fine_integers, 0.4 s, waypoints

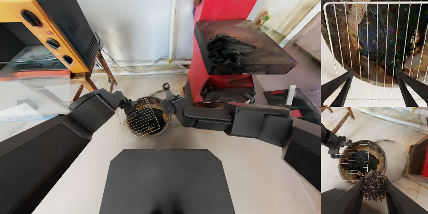R 525 -4 388, 58 27 -77, 43 -90 0, 39. L 592 245 164, 9 -20 -98, -92 -40 0, 90. Base. Camera 219 26 870, 50 0 -86, 0 -100 0
52486,-417,38805,-27537,-6200,-9916,3898,59241,24503,16371,25203,-16445,2801,8971,0,0,0

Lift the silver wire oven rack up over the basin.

51820,341,35046,-27355,-6362,-10103,3406,59213,24494,15324,25209,-16451,2772,8970,0,0,0
